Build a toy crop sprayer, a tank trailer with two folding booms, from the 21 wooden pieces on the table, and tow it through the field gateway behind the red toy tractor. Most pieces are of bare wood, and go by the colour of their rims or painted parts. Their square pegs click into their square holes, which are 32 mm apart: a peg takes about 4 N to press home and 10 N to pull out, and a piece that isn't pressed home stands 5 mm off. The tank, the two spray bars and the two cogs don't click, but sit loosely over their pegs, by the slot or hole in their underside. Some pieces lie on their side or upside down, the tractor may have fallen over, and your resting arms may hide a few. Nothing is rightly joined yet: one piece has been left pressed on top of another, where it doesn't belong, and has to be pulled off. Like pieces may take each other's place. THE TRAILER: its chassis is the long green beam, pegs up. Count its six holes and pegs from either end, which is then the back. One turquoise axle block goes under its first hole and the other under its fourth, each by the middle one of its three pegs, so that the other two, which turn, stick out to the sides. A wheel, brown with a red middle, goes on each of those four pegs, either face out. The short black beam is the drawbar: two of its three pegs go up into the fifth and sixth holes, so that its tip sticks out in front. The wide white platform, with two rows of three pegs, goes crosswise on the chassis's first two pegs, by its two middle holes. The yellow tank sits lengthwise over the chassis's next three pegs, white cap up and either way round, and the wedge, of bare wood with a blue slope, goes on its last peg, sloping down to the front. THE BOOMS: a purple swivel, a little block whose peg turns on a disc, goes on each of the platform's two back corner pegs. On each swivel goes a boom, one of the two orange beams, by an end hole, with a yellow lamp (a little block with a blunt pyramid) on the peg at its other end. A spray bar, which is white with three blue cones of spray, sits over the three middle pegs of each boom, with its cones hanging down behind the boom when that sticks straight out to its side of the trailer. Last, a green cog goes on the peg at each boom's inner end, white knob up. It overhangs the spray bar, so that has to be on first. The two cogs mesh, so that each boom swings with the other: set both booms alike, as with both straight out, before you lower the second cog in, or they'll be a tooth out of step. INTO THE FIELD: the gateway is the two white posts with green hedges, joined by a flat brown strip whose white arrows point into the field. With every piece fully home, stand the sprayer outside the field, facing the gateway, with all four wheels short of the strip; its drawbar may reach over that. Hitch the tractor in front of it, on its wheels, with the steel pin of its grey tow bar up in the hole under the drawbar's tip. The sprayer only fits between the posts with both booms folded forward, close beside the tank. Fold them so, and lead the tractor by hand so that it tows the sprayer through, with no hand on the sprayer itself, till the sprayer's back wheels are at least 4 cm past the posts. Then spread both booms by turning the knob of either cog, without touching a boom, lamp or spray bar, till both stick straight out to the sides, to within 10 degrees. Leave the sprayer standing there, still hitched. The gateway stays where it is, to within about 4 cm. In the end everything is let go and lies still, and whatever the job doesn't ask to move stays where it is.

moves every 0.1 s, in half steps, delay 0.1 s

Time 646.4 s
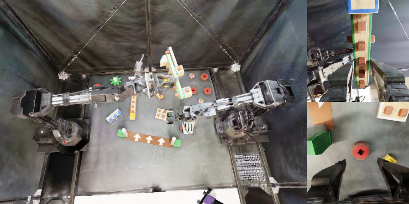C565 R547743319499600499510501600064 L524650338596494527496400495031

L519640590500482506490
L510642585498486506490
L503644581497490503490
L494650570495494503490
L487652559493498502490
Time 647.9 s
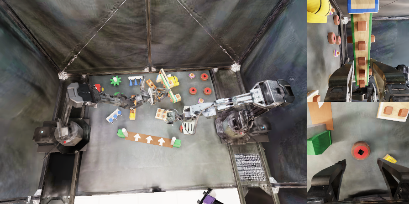C565 R547743319499600499510501600064 L523724365592500540499400502031

L500510494
L500510494
L499506496
hold
L501504498
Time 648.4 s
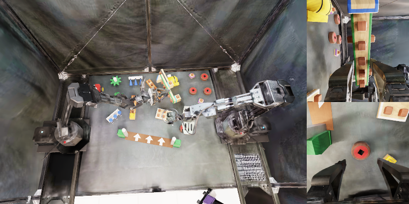C565 R547743319499600499510501600064 L523725365592500539499400502031

hold
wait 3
R500506500501510498500
R500514500500518500500
R501528498498532499500
R501540498498544499500
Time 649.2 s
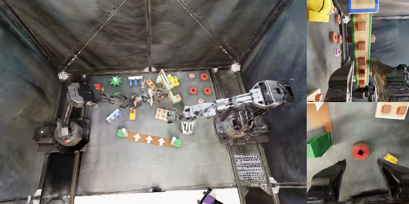C565 R547744319499600499518501598064 L523725365592500539499400503031

R502544501499532497500
R503546499501516498500
R501540498
R503538499
R502532501
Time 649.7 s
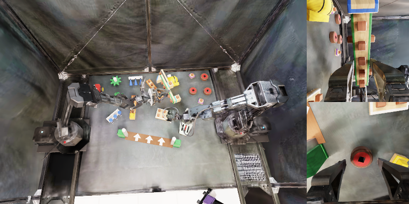C565 R547752319498600499535501594064 L523726365592501539499400503031

R502532501
R503522499
R503512499
R503506499
R503504499
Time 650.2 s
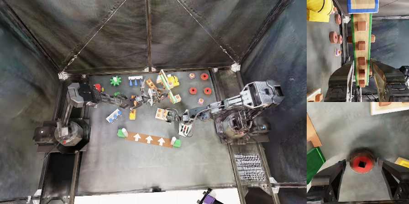C565 R547756319498600499535501594064 L523726365592501539500400503031

R503504499
R504506499
R503504499
R503504499
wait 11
R499498502500500500460
